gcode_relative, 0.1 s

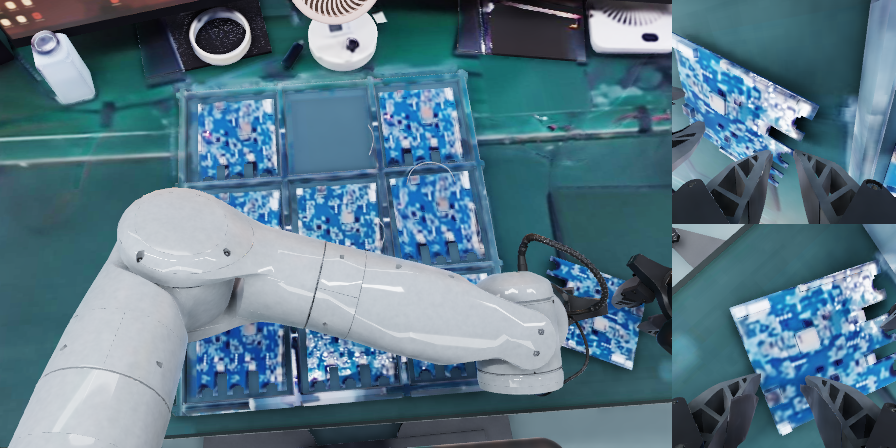R 230 -377 28, 5 21 -98, 69 70 19, 38. L 255 -265 30, 30 -45 -84, 12 89 -43, 17. Camera 88 24 805, 35 -2 -94, -7 -100 0

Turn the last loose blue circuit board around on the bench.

T1 G91 G1 X4.4 Y1.3 Z-0.5 A-0.2 B-0.1 C5.5 S36.9
T2 G91 G1 X-3.2 Y1.2 Z-0.3 A0.1 B-0.1 C5.5 S15.0
